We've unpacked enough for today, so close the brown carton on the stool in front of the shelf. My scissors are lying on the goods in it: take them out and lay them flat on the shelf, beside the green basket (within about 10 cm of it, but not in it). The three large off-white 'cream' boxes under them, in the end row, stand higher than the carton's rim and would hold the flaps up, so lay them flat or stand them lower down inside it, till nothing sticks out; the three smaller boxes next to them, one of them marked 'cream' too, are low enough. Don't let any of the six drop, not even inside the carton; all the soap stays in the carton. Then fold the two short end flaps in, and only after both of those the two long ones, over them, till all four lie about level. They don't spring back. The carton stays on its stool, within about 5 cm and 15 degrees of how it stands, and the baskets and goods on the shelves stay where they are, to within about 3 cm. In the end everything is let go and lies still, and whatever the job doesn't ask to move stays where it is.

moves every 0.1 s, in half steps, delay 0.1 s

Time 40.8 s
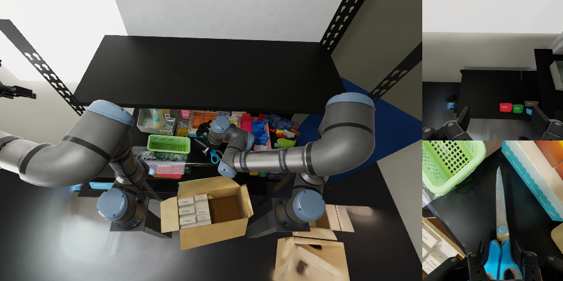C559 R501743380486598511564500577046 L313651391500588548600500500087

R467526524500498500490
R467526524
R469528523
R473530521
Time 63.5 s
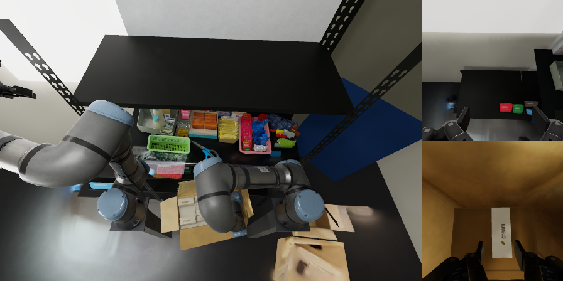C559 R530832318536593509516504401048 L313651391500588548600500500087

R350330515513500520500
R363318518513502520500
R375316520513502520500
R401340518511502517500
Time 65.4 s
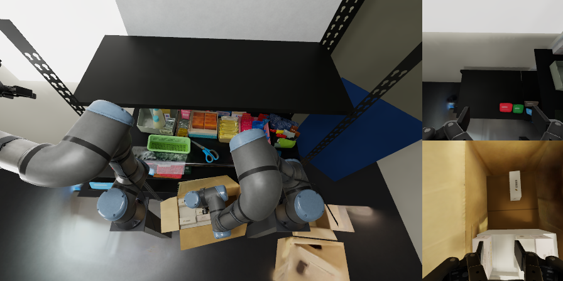C559 R492797321522595521514518403048 L313651391500588548600500500087

R295504496514496502500
R329502497513498502500
R382500499508498503500
R429500499
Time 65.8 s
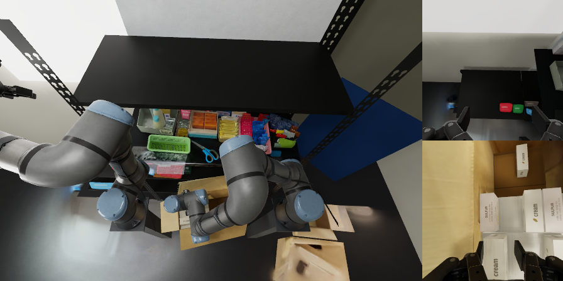C559 R472797321521594526515523404048 L313651391500588548600500500087

R464500501
R482502500
R493502499
hold
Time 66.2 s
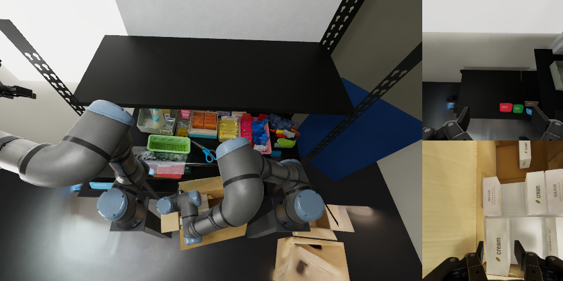C559 R467797320520594527515524404048 L313651391500588548600500500087

hold
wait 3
R502510504
R501520506
R498530510
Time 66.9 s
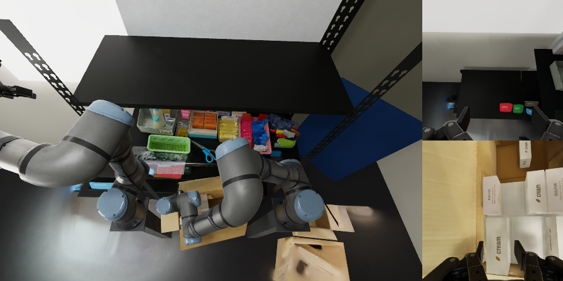C559 R467798320520594527515524404048 L313651391500588548600500500087

R498536510
R497540511
R497540511
R497530511
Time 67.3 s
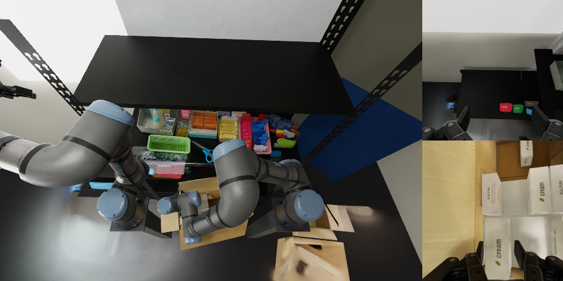C559 R467803322520594527515524404048 L313651391500588548600500500087

R497520508
R497512506
R497506504
R496502502
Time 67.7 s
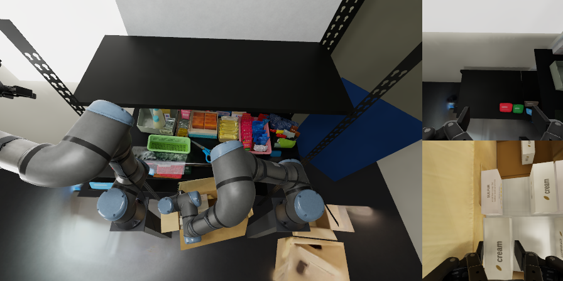C559 R467805322520594527515524404048 L313651391500588548600500500087

hold
R498500501500498500460
R498500501500498500460
R500500500500498500460
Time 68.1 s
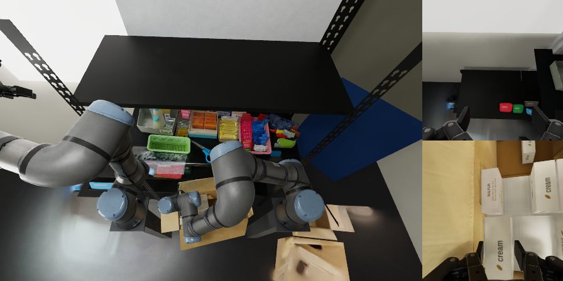C559 R467805322520594527515524404048 L313651391500588548600500500087

hold
R502500499500500500460
R502500499500500500460
R502500499500500500460
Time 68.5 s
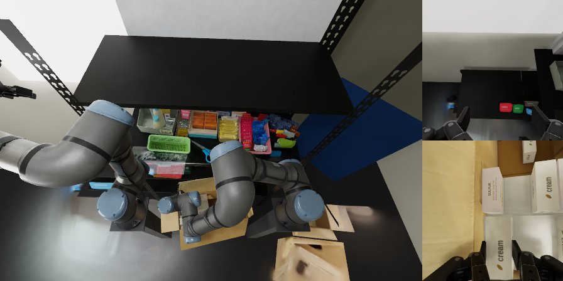C559 R467805323520594527516524404039 L313651391500588548600500500087

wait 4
R502488499
R502478499
R502468499
R499460498
R500458496
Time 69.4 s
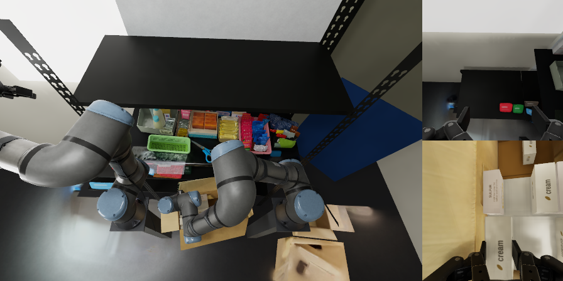C559 R467803323520594527516524404039 L313651391500588548600500500087

R502458495
R504458491
R504456491
R506456490
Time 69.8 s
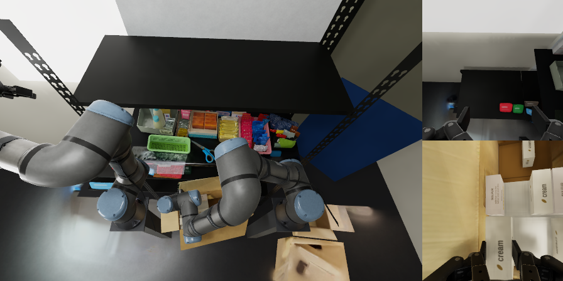C559 R468798322520594527516524404039 L313651391500588548600500500087

R505456488
R504466491
R503476492
R502486495
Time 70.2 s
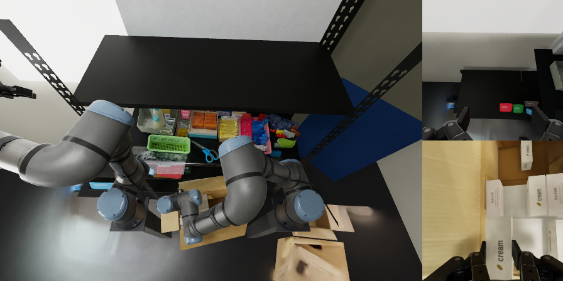C559 R468794321520594527516524404039 L313651391500588548600500500087

R501492497
R499496498
hold
hold
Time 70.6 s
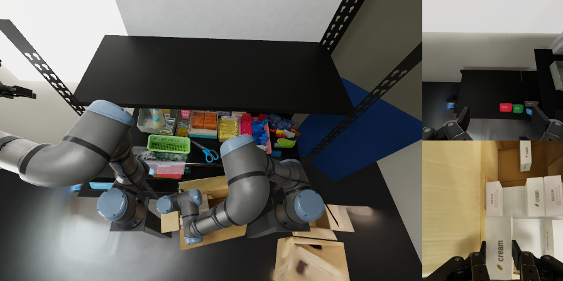C559 R468793321520594527516524404039 L313651391500588548600500500087

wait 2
R513502502
R546504505
R597504513501500497490
R652500520
R701496526503498496490
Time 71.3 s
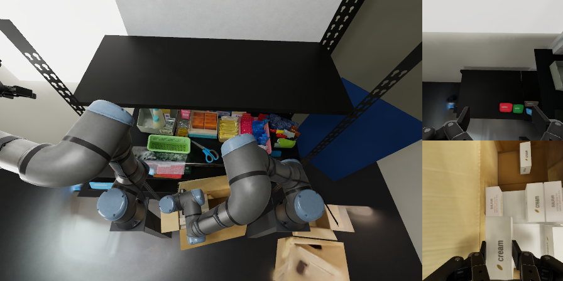C559 R475793321520594527516524404039 L313651391500588548600500500087

R733492532
R742488536
R727484537
R681484532504498498490
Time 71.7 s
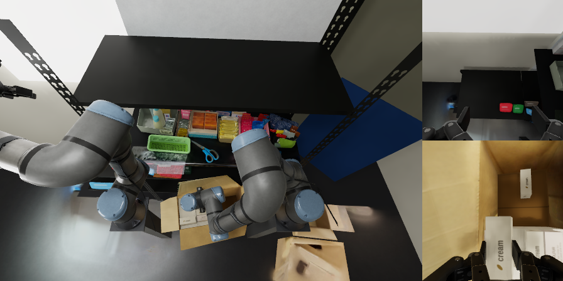C559 R503792325521594528517525405039 L313651391500588548600500500087

R622488522
R573492514
R538496507
R518498504
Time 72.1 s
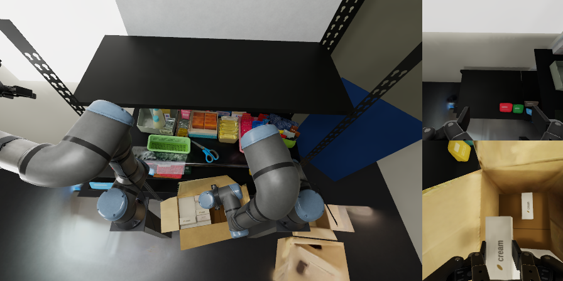C559 R517791328522593529518526405039 L313651391500588548600500500087

R508498503
hold
hold
hold
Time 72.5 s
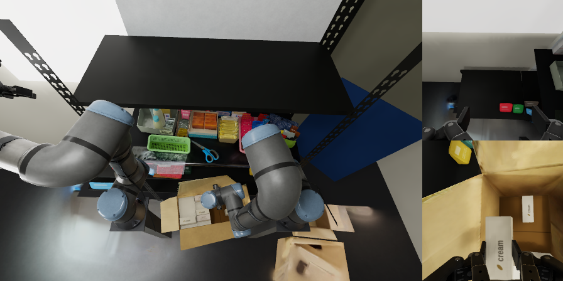C559 R518791328521593529518526405039 L313651391500588548600500500087

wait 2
R496510497
R492530497
R488564495498502501490
R486604491
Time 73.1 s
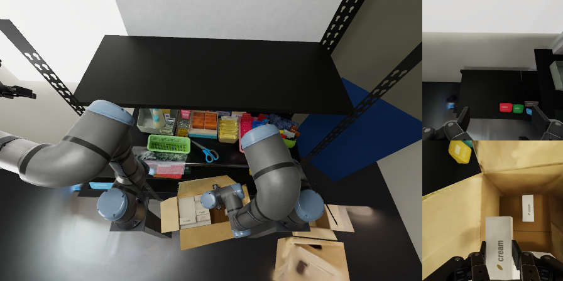C559 R517792328521593529518526405039 L313651391500588548600500500087

R488642490
R497674490
R510698493496502502490
R527708495
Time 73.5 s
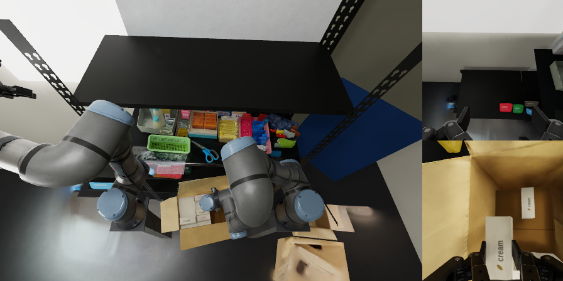C559 R516810327521593529517525405039 L313651391500588548600500500087

R542706498
R553692502
R556664504498502501490
R547624505
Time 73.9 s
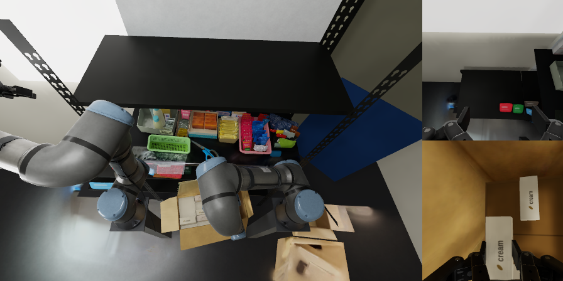C559 R520834326520594527516524404039 L313651391500588548600500500087

R536580504
R522548502
R514524502
R507512501
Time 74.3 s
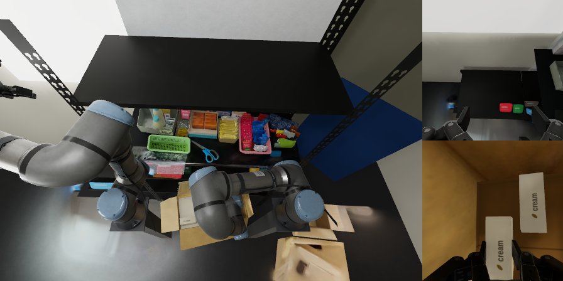C559 R524843327520594527515524404039 L313651391500588548600500500087

R504506500
R504504500
hold
hold
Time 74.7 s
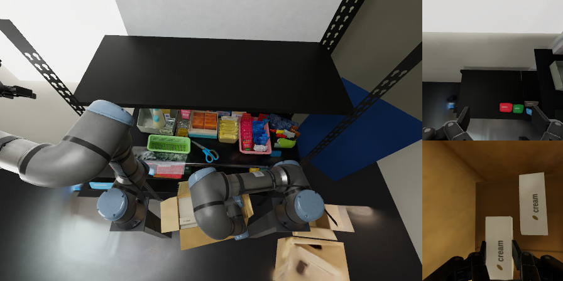C559 R524844327520594527515524404039 L313651391500588548600500500087

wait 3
R500506500
R500514500
R498520501
R497524499
